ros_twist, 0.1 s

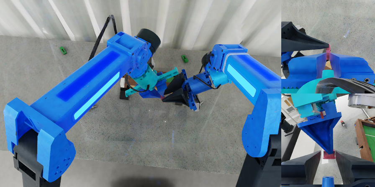R 358 -73 204, -23 86 -45, 90 2 -43, 31. L 359 -60 205, -13 -49 -86, -24 86 -46, 7. Camera 138 -2 750, 38 2 -92, 4 -100 0

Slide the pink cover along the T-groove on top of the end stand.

right_twist: {linear: {x: 0.000, y: -0.012, z: 0.006}, angular: {x: 0.00, y: 0.00, z: 0.00}}
right_gripper: {position: 0.031}
left_twist: {linear: {x: 0.000, y: 0.000, z: 0.000}, angular: {x: 0.00, y: 0.00, z: 0.00}}
left_gripper: {position: 0.000}
